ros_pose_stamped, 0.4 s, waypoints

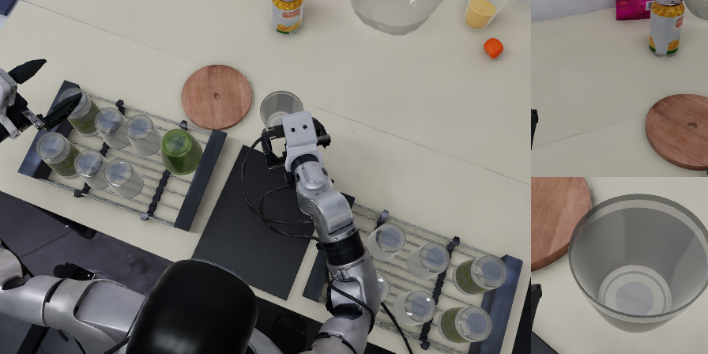R 404 35 116, 70 52 -49, 60 -80 0, 82. L 283 381 262, 92 -36 -17, -36 -93 0, 82. Camera 41 -69 1020, 27 11 -95, 38 -93 0
right_pose: {position: {x: 0.4036, y: 0.0347, z: 0.1159}, orientation: {x: -0.820, y: -0.275, z: -0.477, w: 0.158}}
right_gripper: {position: 0.0818}
left_pose: {position: {x: 0.2830, y: 0.3811, z: 0.2617}, orientation: {x: 0.751, y: -0.143, z: 0.633, w: 0.117}}
left_gripper: {position: 0.0816}

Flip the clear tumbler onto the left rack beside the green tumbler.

right_pose: {position: {x: 0.4258, y: 0.0511, z: 0.0522}, orientation: {x: -0.820, y: -0.275, z: -0.475, w: 0.159}}
right_gripper: {position: 0.0826}
left_pose: {position: {x: 0.2847, y: 0.3735, z: 0.2597}, orientation: {x: 0.740, y: -0.143, z: 0.633, w: 0.178}}
left_gripper: {position: 0.0826}
